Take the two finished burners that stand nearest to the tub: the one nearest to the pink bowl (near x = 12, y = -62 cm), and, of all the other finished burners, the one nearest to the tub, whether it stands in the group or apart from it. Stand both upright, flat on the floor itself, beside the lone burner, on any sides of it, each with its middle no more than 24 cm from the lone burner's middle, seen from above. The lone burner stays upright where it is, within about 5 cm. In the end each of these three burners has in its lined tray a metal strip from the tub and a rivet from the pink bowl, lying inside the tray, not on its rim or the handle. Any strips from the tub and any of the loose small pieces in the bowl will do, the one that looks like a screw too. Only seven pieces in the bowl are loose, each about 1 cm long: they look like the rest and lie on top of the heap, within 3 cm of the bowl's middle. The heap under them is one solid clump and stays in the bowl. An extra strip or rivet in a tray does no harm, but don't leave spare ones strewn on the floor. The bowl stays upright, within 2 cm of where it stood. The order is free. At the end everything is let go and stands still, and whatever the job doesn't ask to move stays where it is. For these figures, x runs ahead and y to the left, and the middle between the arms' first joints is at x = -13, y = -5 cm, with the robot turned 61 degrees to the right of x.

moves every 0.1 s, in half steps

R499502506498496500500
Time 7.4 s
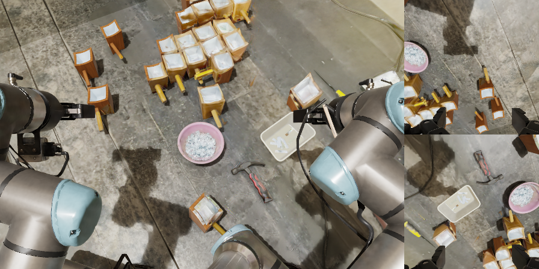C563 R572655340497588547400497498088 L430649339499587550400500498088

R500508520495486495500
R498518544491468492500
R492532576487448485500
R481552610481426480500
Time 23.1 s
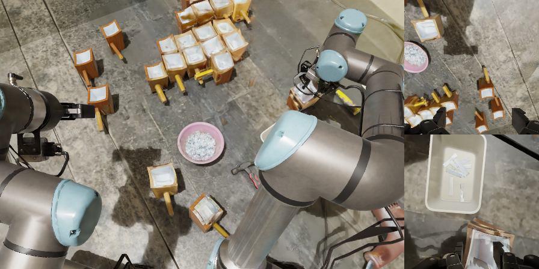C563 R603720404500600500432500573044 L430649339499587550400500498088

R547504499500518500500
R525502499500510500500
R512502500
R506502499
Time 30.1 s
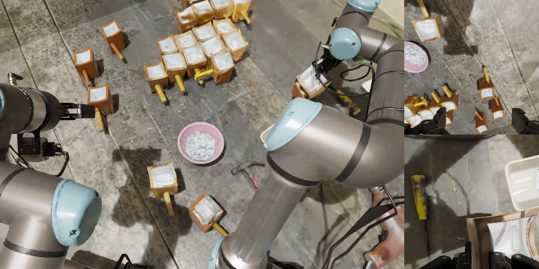C563 R612715419500600500410500457021 L430649339499587550400500498088

hold
R500506500
R500506500
R500506500
R500506500
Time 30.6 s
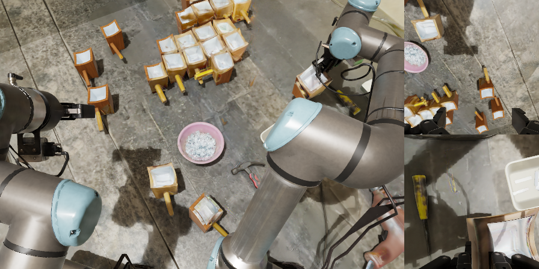C563 R612714419500600501410500457021 L430649339499587550400500498088

R500506500
R500504500
R500504500
hold
hold
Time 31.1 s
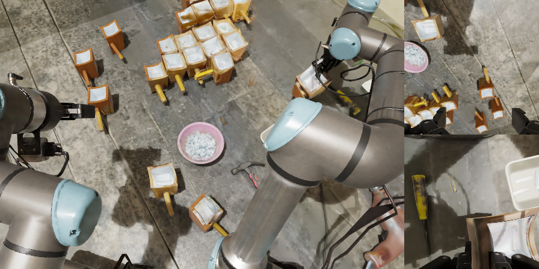C563 R612715419500600501410500457021 L430649339499587550400500498088

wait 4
R495496495
R481488480
R462476456
R435462426
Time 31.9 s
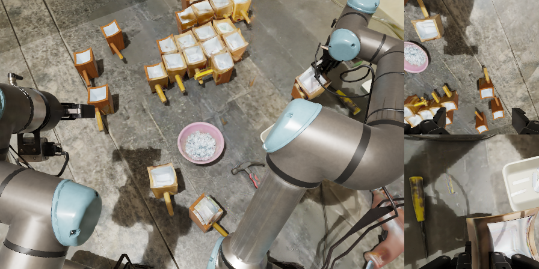C563 R610714416500600500410500457021 L430649339499587550400500498088

R406452395
R380450361
R360452327
R343460297
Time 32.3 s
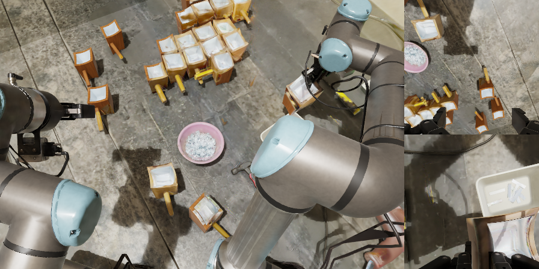C563 R597709401500600500410500457021 L430649339499587550400500498088

R374474336
R368486316
R363502299
R351520268
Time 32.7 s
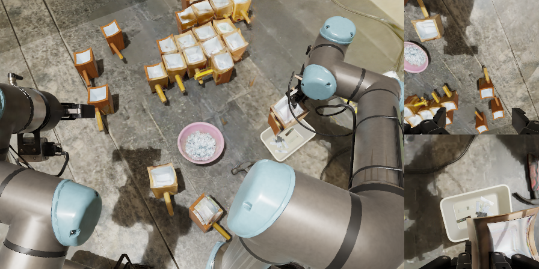C563 R581706379500600500410500457021 L430649339499587550400500498088

R379522312
R378538298
R381556292
R377572279
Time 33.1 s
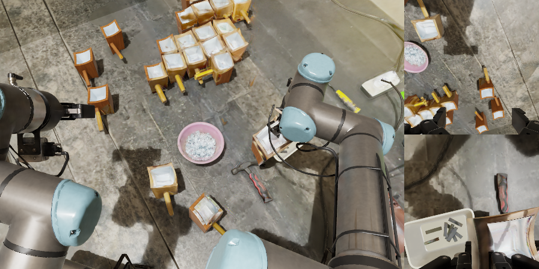C563 R565710354500600500410500457021 L430649339499587550400500498088

R405562325
R410572328500502500490
R420576340
R425580347
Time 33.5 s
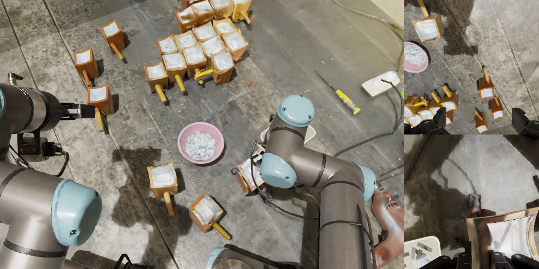C563 R554719332500600500409500458021 L430649339499587550400500498088

R436576366
R450562397
R468542431
R481526460
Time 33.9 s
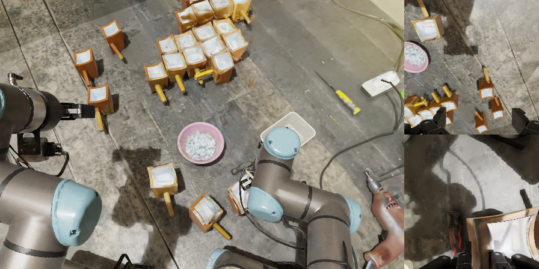C563 R547726319500600500409500458021 L430649339499587550400500498088

R490514480
R496506491
R497502495
hold
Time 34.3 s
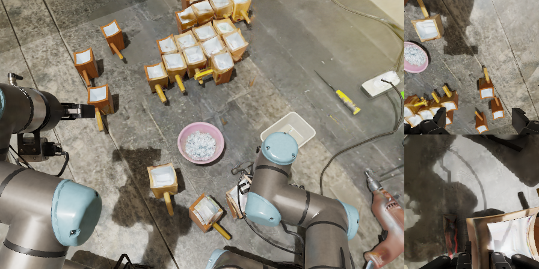C563 R547727317500600500409500458021 L430649339499587550400500498088

hold
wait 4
R502510500
R502520500
R502526500
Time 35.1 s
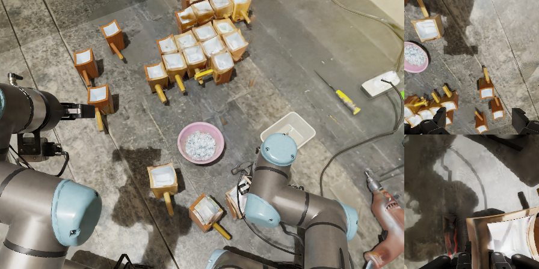C563 R546728317500600500409500458021 L430649339499587550400500498088

R500528500
R500526500
R500524500
R500520500
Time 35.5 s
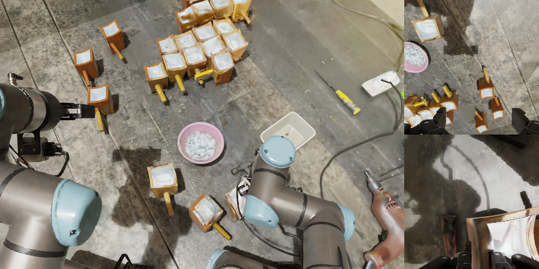C563 R546731317500600500409500458021 L430649339499587550400500498088

R500520500
R500514500
R500510500
R500506500500500500523
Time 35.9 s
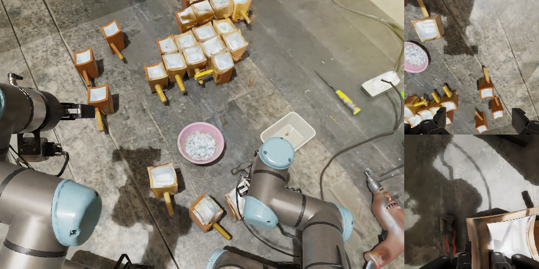C563 R546733317500600500409500458021 L430649339499587550400500498088

R500502500500500500523
R500502500500500500523
R500500500500500500523
R500500500500500500522
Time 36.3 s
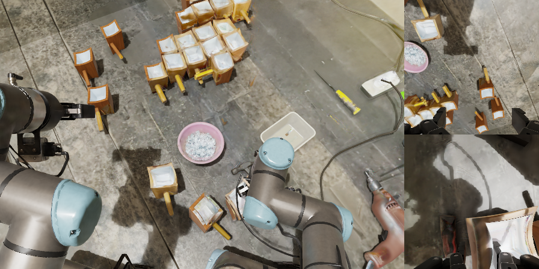C563 R546733317500600500409500458041 L430649339499587550400500498088

R500500498500500500507
R500476498
R500450498
R500428500500500500480
